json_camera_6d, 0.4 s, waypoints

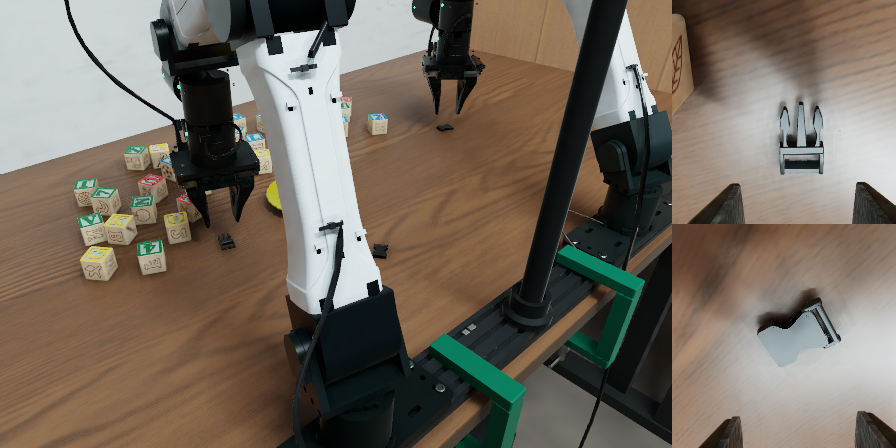R 211 -220 1040, 1 86 51, 100 -1 -1, 38. L -154 -11 739, -2 82 57, 92 -21 32, 38. Camera 456, 0 -83 -56
{"right": {"position": [0.211, -0.220, 1.040], "rotation": [0.008, -0.508, 0.862, 1.000, -0.006, -0.013], "gripper": 0.038}, "left": {"position": [-0.154, -0.011, 0.739], "rotation": [-0.382, -0.535, 0.754, 0.924, -0.205, 0.322], "gripper": 0.038}}

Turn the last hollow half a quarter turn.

{"right": {"position": [0.207, -0.239, 1.044], "rotation": [0.851, -0.277, 0.447, 0.525, 0.456, -0.719], "gripper": 0.037}, "left": {"position": [-0.148, 0.018, 0.748], "rotation": [-0.382, -0.510, 0.771, 0.924, -0.209, 0.320], "gripper": 0.037}}
